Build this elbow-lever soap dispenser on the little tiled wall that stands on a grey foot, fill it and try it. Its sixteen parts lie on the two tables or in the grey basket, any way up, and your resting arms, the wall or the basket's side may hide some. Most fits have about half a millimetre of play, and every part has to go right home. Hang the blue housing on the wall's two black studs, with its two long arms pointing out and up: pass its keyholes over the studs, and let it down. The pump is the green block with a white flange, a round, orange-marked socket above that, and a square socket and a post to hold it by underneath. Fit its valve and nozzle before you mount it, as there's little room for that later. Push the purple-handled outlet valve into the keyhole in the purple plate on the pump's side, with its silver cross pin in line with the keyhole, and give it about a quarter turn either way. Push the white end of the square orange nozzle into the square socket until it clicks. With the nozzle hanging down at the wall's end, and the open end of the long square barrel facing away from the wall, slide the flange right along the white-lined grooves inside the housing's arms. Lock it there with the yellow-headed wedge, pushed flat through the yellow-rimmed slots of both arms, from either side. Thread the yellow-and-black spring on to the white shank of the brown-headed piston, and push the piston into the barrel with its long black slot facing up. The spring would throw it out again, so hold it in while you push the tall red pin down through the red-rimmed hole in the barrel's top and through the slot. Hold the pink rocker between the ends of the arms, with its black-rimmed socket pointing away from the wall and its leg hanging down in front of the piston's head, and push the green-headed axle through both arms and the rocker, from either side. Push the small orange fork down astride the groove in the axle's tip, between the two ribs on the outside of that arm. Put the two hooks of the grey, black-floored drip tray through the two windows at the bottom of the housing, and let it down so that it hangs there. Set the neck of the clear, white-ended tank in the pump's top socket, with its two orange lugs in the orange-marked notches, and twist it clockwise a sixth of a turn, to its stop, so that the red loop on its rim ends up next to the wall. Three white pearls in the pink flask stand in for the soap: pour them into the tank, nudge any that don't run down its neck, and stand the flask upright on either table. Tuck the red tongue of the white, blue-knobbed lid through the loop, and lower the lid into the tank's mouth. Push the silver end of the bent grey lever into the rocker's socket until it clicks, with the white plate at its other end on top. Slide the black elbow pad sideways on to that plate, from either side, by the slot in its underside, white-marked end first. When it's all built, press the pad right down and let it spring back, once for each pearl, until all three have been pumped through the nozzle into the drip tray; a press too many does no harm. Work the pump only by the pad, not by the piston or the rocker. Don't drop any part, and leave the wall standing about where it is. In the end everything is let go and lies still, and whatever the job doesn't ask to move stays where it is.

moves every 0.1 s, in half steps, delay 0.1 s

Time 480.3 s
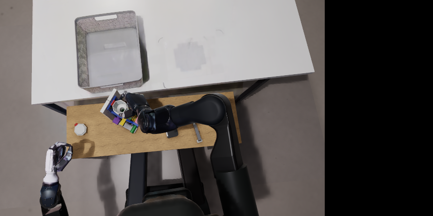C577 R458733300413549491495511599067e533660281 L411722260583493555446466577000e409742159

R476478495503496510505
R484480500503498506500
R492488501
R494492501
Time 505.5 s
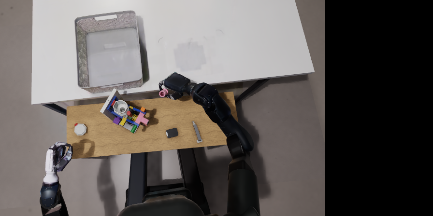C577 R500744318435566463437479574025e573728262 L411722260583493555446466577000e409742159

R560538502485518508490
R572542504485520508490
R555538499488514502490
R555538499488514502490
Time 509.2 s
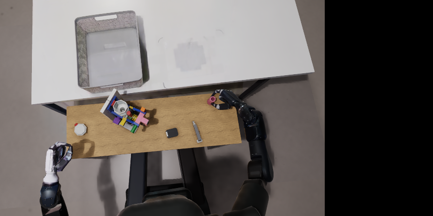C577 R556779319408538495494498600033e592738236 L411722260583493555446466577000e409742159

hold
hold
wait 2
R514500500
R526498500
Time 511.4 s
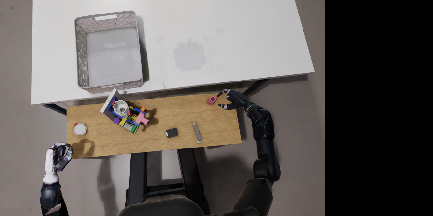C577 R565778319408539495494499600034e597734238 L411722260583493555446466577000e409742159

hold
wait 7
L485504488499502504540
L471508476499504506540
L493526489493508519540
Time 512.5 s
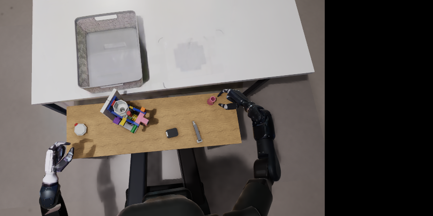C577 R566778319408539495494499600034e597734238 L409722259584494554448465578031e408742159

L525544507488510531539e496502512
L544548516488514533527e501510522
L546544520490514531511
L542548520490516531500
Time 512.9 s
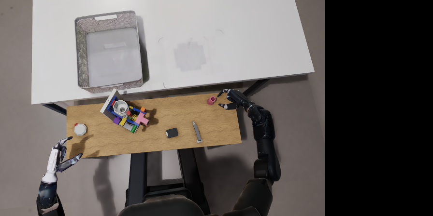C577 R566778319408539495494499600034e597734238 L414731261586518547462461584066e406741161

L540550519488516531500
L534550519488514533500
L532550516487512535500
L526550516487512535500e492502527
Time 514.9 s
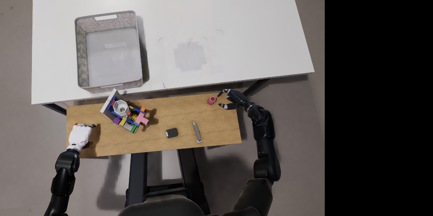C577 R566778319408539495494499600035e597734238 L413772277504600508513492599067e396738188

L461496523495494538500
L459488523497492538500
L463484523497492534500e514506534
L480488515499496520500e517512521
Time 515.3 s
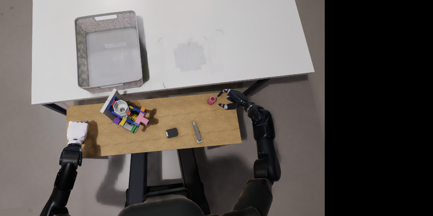C577 R566778319408539495494499600035e597734238 L403770280476597504508498600067e396737194

L490488515500496512500
L480490511500494518500
L480488513500494518500
L487492508498496512500
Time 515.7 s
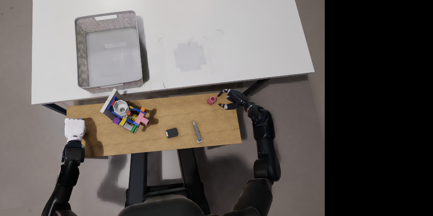C577 R566778319408539495494499600035e597734238 L399767283465594503505499600067e398738197

L493502505499498508500e517512506
L496510503e522518501
L500518500500498500500
L496520499500498502500
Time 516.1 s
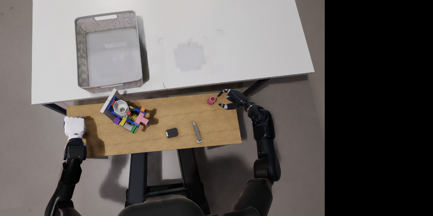C577 R566778319408539495494499600035e597734238 L398768284461592503504499600067e399740199

L496518499499498504500
L498512500
L502508498
L502504498
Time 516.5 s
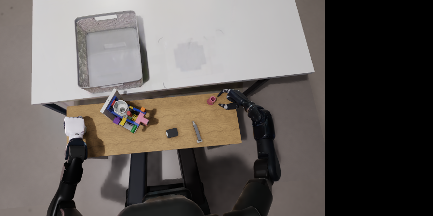C577 R566778319408539495494499600035e597734238 L397770284459591502503499600067e401741198

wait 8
L500514500
L500524500
L503528496
L503522496
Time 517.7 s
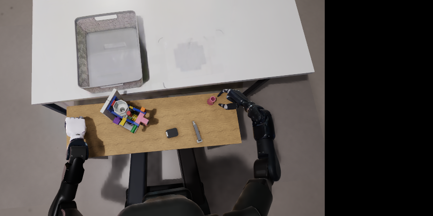C577 R566778319408539495494499600035e597734238 L398773284459591503503498600067e402742198

L500516498
L500514498e517512496
L500516498e519512496
L502518498
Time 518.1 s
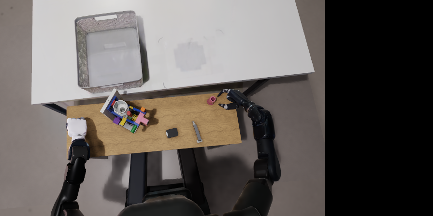C577 R566778319408539495494499600035e597734238 L398777284459591503503498600067e404743197

L498516498
L498508498
hold
hold
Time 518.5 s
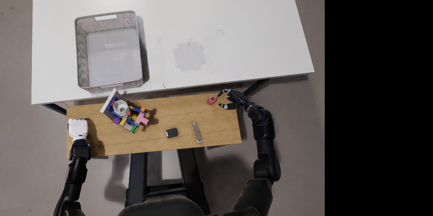C577 R566778319408539495494499600035e597734238 L398779284460591502503499600067e405744196

hold
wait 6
L500500500500500500460
L500500500500500500460
L500500500500500500460
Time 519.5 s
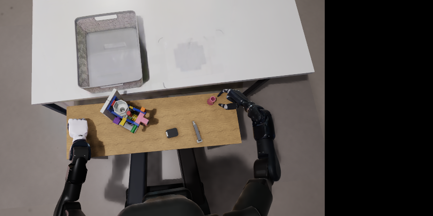C577 R566778319408539495494499600035e597734238 L398779284460591502503499600055e405744196

L500500500500500500460
L500500500500500500460
L500486500
L500472500
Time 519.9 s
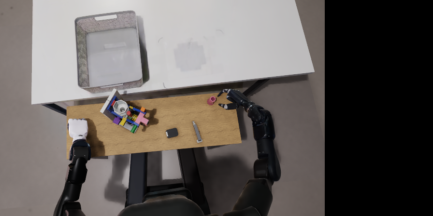C577 R566778319408539495494499600035e597734238 L398778284460591502503499600055e405744197

L500452502
L496436503
L495452505
L495476505
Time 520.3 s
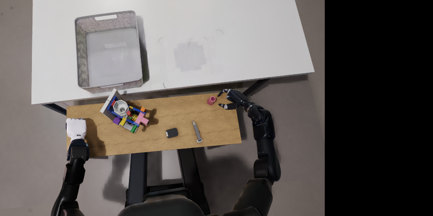C577 R566778319408539495494499600035e597734238 L398769284459591503503498600055e403743197

L498496500
hold
hold
hold
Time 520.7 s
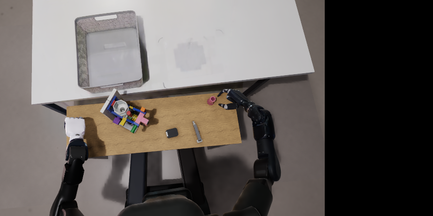C577 R566778319408539495494499600035e597734238 L398769284459591502503499600055e402742198

hold
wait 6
R504478501501498504500 L514480502500500498490
R508456503503496506500 L528458502
R483450504505494509500 L539456507509508491490
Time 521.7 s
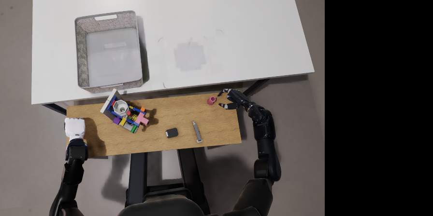C577 R566776319407536495494499600035e598734238 L399767283460592500502501600055e402742198

R455454504508492513500 L543468510516514484490
R439460504508490517500 L536480505516512484490
R430466499506488517500 L531484498516510484490
R426464496508488519500 L533482498516510484490
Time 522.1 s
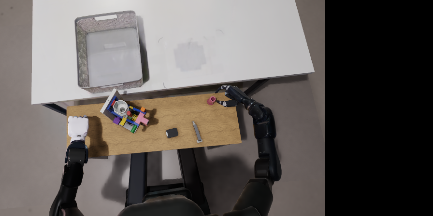C577 R559767321404529492490493599035e597734238 L407761285470595512510491599055e402742198

R424462496508490519500 L531482496516510484490
R426464492506490519500 L533478496516510484490
R427464490505488521500 L531476494516510484490
R427464490503488521500 L531474496517510482490
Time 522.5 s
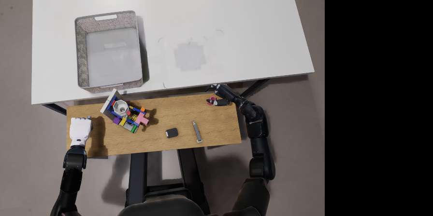C577 R544758320402515486484486598035e592737239 L415756284484595526516477596055e403743193

R427462486503488521500 L527474494516508484490
R427456484503488521500 L527472494518508484490
R432458483503490521500 L529470492519508482490
R432458481503490521500 L529470492517508482490
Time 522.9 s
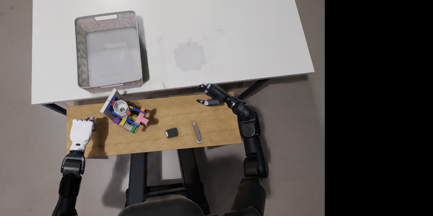C577 R532750317402503479479481596035e587739240 L420750283497593537519464591055e403744189

R433458477501488522500 L531468492517508482490
R433458477501488522500 L531468492518508484490
R435456475501488522500 L533466492519506482490
R437454471499488522500 L536468491517506480490
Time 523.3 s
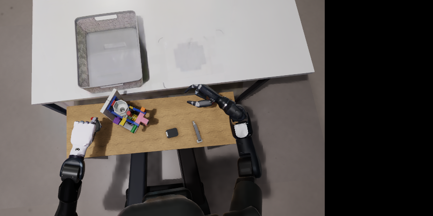C577 R520742313405489472476476594035e582742240 L427744282510587548520451585055e405745185

R438456469499488522500 L534466490517508480490
R440454468499486522500 L534466490517508482490
R442452466497486522500 L531464492517506482490
R444452466497486522500 L536464491517506480490
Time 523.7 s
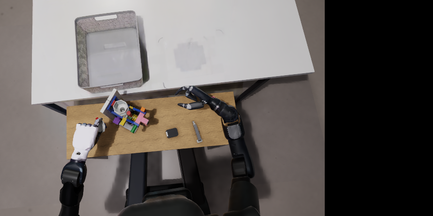C577 R510732308410475466472474592035e576744239 L434737281524580556518440578055e408746183

R445452462497486522500 L534464490517506480490
R445452460495486524500 L536464491515506478490
R449450459495486524500 L533464492515504480490
R446444450493482525500 L540454489520506474490
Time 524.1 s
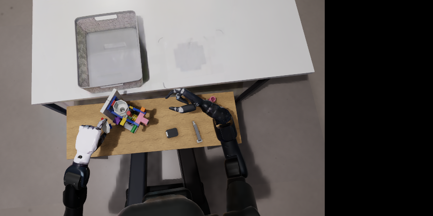C577 R502724302416463460469472591035e570746239 L440731279536571561513432572055e411748181

R441434442490480529500 L546446486522508471490
R442432438490478531500 L544446486520508468490
R446432436488478531500 L544446486521508466490
R454436437486478530500 L540446485521506466490
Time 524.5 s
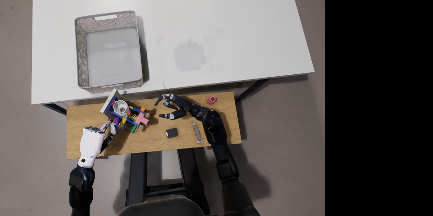C577 R491709290433443452461471587035e561749237 L449719276554550567501420559055e419752181

R458436436484478530500 L540446485521506466490
R473462460490486517500 L536444485519506466490
R488486484497494508500e498500498 L532446484519506466490
Re514498504 L520466489513502478490
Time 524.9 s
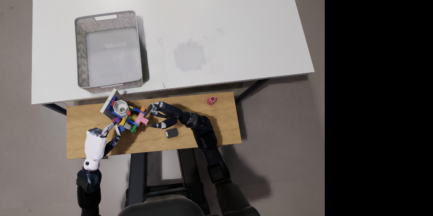C577 R485701281448432449456471585035e555750235 L456708274566528570485414549055e428755181

R504502503 L513470490509502481490
R504500503 L512466487509502477490
L512464487511502477490
L507480493508500485490
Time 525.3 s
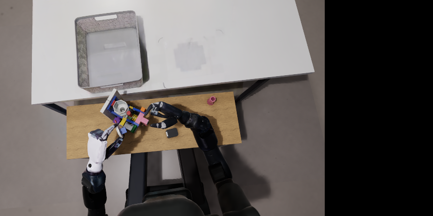C577 R485701282447432450456472585035e556750235 L458703272570516570476414544055e433756182

L505484495506500489490
Re516498504 L503482492506500487490
Re517496506 L503482492506500487490
R504502503 L503484494506500489490
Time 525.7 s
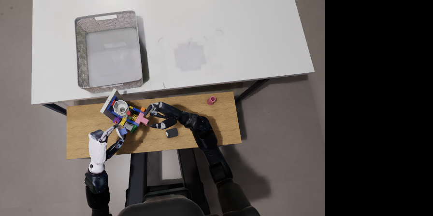C577 R485701281447432449455472585035e557750235 L459700271571507570469414541055e437756182

L503484494506500489490
L503484492506500489490
L503484492506502489490
L503490494503500492490
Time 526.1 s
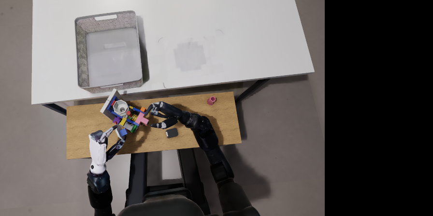C577 R486701281447432449456471585035e558750236 L460697270572500569464415539055e440757182

L500494498
hold
hold
hold
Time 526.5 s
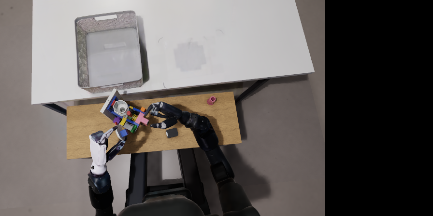C577 R486701281447432449456471585035e558750236 L460696269573499569463415538055e441757182

hold
hold
hold
hold
hold
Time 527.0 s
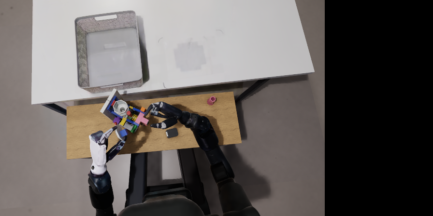C577 R486701281447432450456471585036e559749236 L460696269572498569462416538055e441757182

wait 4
R511502512500502498500
R521504523
R492496503504502501500
R458486480
R444480466501498504500
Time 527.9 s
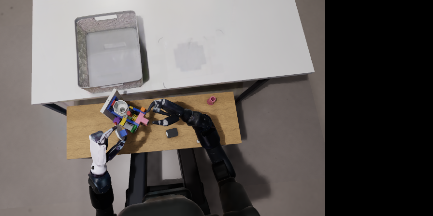C577 R484701283445433450457471586036e558749237 L460696269572498569462416538055e441757182

R463480477
R470488480
R471492478498500502500
R475492478
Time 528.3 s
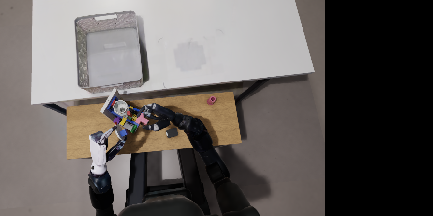C577 R478699279447432449457470585036e553750235 L460696269572498569462416538055e441757182

R479496479e495504491
R487500488e503502496
R493498493498502502500
R495496495
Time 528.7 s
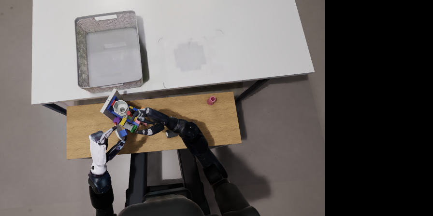C577 R474698276448431450457470585036e551750234 L460696269572498569462416538055e441757182

R489498490
R485498490e500500502
R485498490e501498504
R495496493
